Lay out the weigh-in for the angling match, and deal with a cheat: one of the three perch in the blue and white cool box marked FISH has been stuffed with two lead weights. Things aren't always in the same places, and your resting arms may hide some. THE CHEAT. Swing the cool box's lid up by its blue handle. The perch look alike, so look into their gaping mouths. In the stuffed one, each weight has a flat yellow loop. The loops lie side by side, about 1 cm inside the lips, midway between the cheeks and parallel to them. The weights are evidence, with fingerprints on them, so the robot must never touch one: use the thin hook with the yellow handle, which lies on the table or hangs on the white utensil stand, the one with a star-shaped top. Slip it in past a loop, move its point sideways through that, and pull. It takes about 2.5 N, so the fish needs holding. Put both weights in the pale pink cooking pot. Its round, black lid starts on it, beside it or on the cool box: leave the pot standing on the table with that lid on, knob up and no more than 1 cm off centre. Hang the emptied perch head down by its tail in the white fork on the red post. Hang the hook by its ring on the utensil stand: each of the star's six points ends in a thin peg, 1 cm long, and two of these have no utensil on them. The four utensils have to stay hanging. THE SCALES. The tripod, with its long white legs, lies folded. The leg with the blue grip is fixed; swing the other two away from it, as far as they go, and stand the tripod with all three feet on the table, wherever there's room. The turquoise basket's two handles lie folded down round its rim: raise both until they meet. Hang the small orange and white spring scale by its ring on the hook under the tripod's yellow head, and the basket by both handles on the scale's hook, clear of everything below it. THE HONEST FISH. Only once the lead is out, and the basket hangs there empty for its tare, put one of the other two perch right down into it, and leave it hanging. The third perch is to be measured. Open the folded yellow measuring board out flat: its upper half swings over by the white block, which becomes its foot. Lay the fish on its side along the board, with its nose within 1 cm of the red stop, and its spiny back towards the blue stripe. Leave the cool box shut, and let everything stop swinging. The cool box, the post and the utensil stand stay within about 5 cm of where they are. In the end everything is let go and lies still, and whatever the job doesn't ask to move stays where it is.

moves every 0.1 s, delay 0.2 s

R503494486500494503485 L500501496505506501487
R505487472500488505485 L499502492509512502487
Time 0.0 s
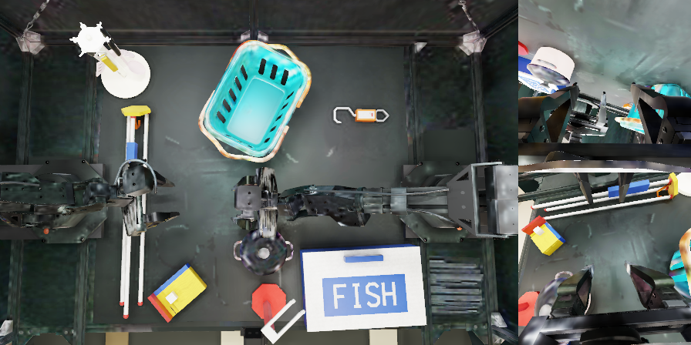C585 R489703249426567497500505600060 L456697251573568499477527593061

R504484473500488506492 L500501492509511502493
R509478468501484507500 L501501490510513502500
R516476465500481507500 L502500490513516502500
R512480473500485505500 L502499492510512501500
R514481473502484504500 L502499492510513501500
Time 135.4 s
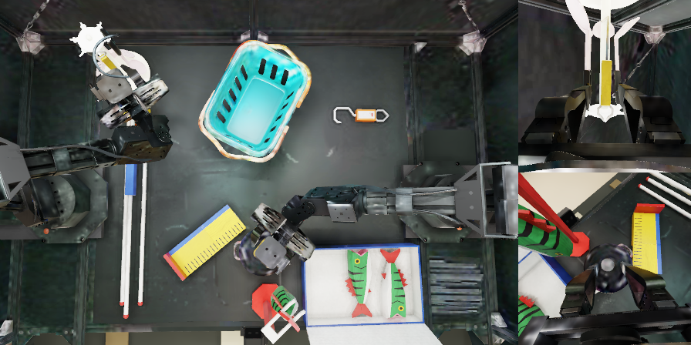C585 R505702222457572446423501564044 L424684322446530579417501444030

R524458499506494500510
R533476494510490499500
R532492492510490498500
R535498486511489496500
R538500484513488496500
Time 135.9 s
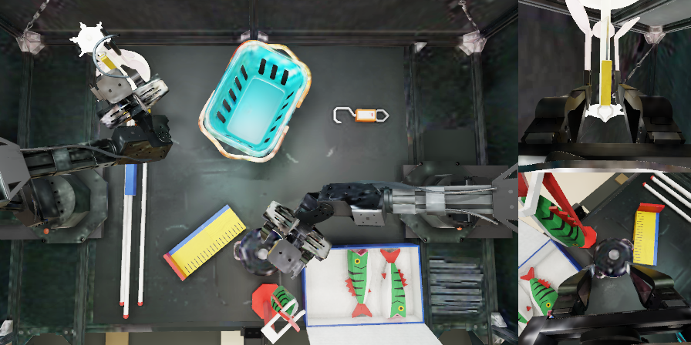C585 R516694224464579450419499558060 L424684322446530579417501444030

R529499486510490497500
R530501484511489497500
R534502484513488496500
R526500485510490498500
R527501483511489497500
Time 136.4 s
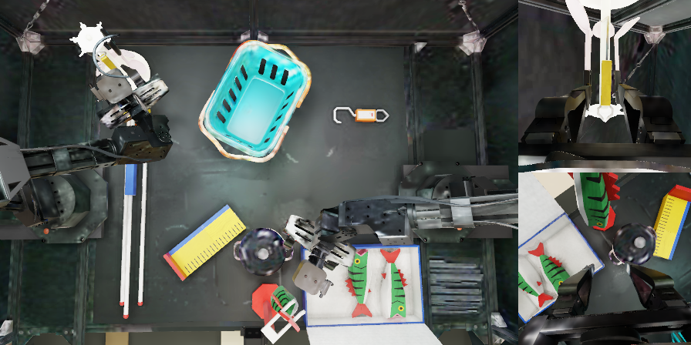C585 R528696221476589460412497547060 L424684322446530579417501444030

R531504483513489496500
R524502484510491497500
R525503483511489497500
R529505483513488496500
R536508478516485495500
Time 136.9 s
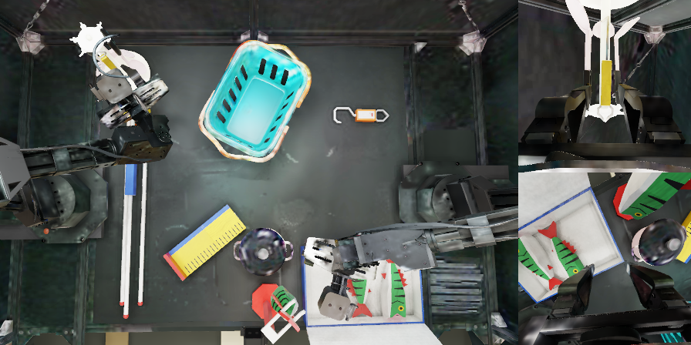C585 R541698217487596476405496532060 L424684322446530579417501444030

R537508477516484495500
R524505484510490497500
R521507487510491497500
R520509489511492497500
R522509486511491497500
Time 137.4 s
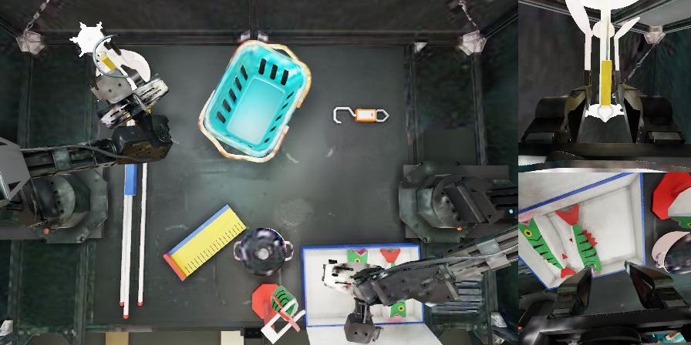C585 R553702211496600494401497515060 L424684322446530579417501444030

R515506489507493498500
R512505492506494498500
R511505492506495499500
R511504490505495499500
R510503490504495499500
